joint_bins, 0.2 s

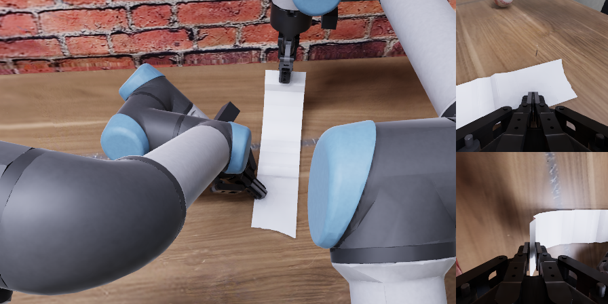R joints -182 -31 33 -88 -89 102, 840 -142 121, -9 2 -100, -96 25 9, 8. L joints -201 -38 75 -114 -141 109, 637 -58 22, -42 -67 -61, -84 54 -1, 1. Camera 93 60 799, 63 -8 -77, -12 -99 0

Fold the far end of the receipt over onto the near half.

128 130 126 128 128 128 0 128 128 128 128 128 128 0
